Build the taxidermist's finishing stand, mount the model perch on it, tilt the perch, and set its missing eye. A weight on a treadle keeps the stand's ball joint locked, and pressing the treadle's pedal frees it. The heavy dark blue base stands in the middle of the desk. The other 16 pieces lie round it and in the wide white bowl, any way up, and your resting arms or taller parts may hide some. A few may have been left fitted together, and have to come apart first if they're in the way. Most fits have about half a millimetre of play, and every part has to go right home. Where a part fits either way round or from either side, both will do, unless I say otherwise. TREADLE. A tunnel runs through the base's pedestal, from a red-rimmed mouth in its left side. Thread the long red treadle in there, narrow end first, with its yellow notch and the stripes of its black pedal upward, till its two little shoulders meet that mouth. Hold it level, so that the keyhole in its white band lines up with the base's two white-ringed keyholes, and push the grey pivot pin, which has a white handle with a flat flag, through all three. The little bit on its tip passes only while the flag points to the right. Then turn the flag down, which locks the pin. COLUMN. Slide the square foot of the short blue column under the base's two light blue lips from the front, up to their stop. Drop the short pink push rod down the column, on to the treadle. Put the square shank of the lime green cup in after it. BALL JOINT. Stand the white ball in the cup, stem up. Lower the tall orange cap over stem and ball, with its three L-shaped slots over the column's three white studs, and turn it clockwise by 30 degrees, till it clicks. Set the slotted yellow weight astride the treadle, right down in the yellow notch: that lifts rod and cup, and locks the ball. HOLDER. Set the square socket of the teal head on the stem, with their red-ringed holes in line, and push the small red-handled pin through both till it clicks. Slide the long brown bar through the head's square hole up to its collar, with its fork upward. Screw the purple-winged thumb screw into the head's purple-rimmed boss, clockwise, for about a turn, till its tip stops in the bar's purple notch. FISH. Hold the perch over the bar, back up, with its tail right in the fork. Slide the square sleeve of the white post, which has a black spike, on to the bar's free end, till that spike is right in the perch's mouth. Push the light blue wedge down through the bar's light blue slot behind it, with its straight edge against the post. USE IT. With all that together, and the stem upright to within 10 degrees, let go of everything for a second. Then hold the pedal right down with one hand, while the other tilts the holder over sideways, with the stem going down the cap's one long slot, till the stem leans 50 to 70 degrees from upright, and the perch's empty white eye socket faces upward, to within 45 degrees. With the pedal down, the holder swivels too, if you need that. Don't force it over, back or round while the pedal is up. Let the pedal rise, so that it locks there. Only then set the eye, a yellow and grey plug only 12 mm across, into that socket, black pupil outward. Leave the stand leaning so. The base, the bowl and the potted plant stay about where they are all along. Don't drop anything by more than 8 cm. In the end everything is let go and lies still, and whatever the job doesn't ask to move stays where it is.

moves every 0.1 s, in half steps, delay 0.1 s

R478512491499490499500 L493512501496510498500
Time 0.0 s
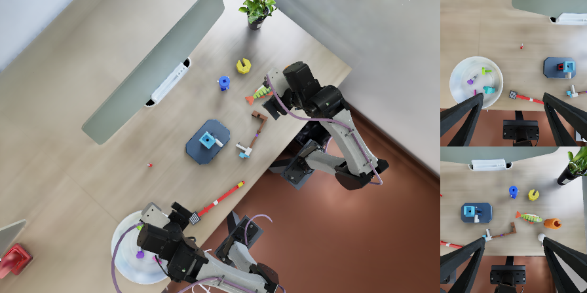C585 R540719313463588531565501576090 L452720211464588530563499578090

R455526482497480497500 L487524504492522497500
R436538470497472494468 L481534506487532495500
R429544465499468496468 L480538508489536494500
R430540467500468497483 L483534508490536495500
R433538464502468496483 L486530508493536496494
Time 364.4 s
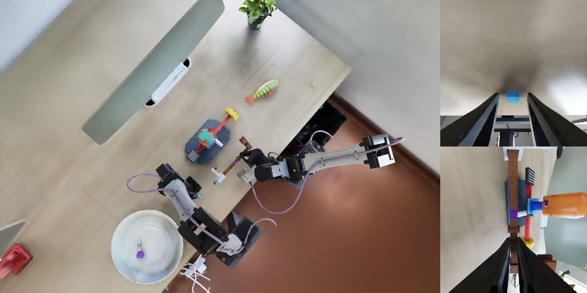C585 R518767266432566533450426545010 L469793223526594478566499575043

L503478497
L506454497
L517418501501502504500
L527384505507504510500
L545362513512504519493
L559360519513504523493
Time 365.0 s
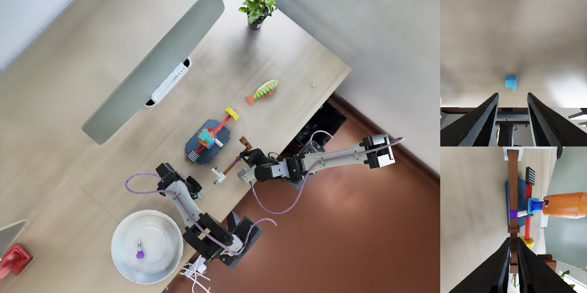C585 R518768266432566533450426545010 L470783225522595481566500575042

L574370515516504526494
L579380508518502525500
L579408508519498523500
L575434510518496519500
L565460511515496516500
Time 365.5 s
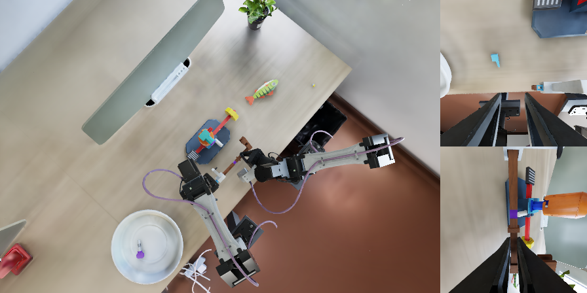C585 R518768266432566533450426545010 L484759231505600495570500571035

L551484513508494509500
L536498515503492506500
L526502519501492504500
L520504522501494504500
L515502522
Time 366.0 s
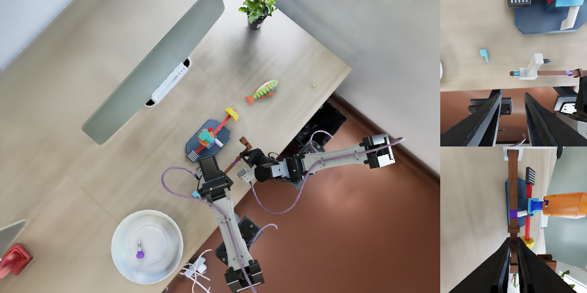C585 R518768266432566533450426545010 L495756234501600499569500572035

L509498524504498504500
L506494524507498504500
L506494524507500504500
L506496524507500504500
L508498526506500503500
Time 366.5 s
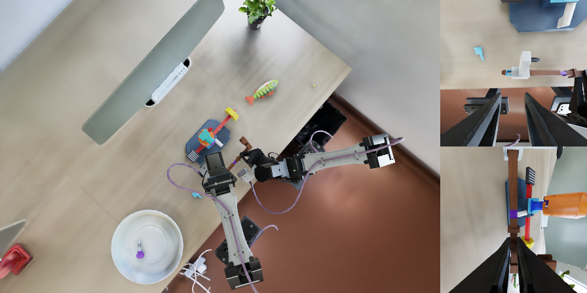C585 R518768266432566533450426545010 L497756237501600498569501573035

L504496521506500503500
L499496517507500504500
L498494513507500504500
L497494511507500504500
L497494511507502504500
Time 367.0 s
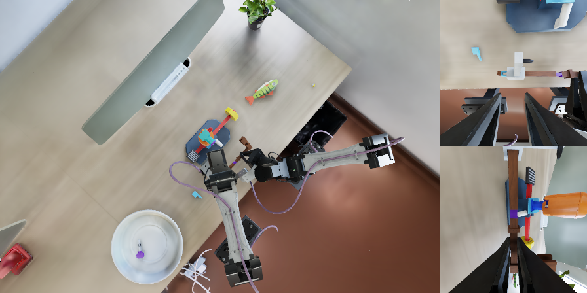C585 R518768266432566533450426545010 L498756238501600498568501573035

L497494511506502503500
L497494508506502503500
L497494508
L498496504
L499496501
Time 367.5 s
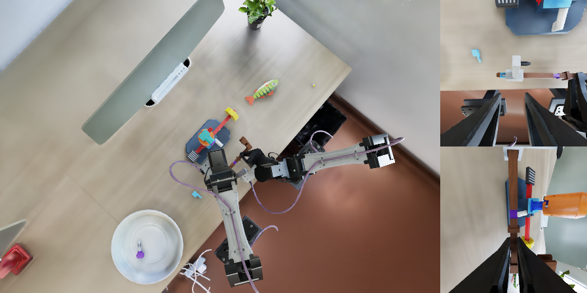C585 R518768266432566533450426545010 L498756239500600500568500573035

hold
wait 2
L496506507500502500491
L488516514500502500491
L485526519500502500495
L482534522
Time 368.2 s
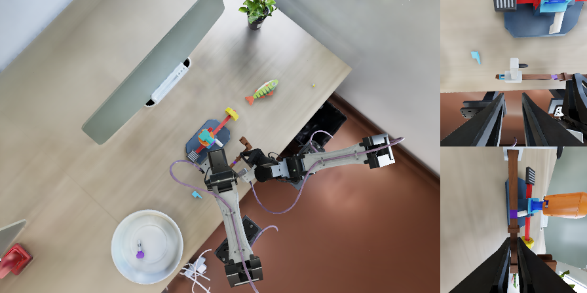C585 R518768266432566533450426545010 L498756241499600502569499572026

L485532516
L484532512
L486530505
L487532504
L487534501494500497500
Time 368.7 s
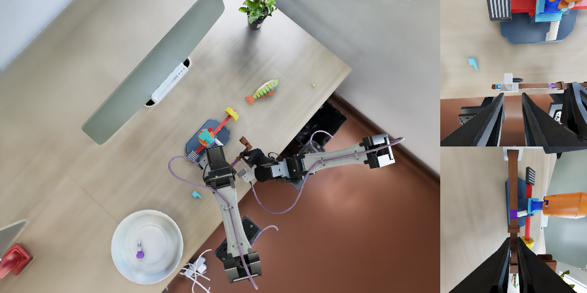C585 R518768266432566533450426545010 L496759244499600503570498572026

L487538501493500498500
L487540498492500497500
L492538494492500497500
L493534490490500495500
L496530487490500495500
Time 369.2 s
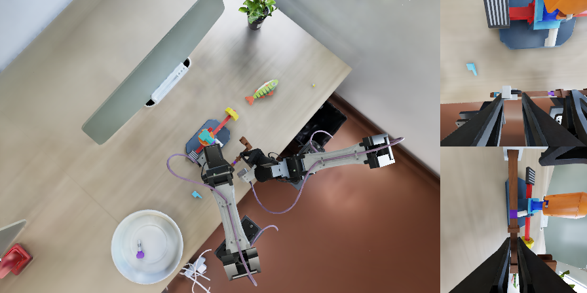C585 R518768266432566533450426545010 L494761247498600505570498571026

L498528486490498495500
L499528487490498495500
L500528486490498495500
L500524486492500497500
L500514492494500497500
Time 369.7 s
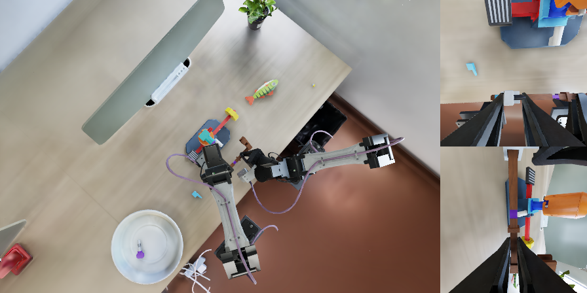C585 R518768266432566533450426545010 L494763246499600502570499572026

L500504497
hold
hold
hold
L501498501500500500495
L501498501500500500495
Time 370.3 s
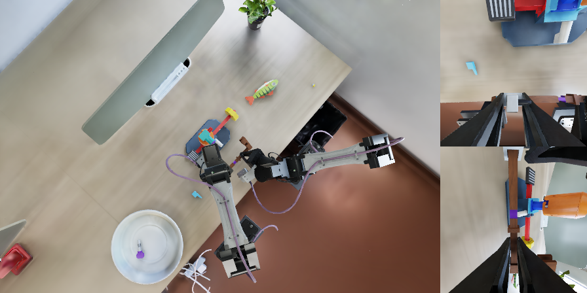C585 R518768266432566533450426545010 L494765245500600500570500572025

L500498500500500500495
L500498500500500500495
L501498501500500500495
L500498500500500500495
L500498500500500500495
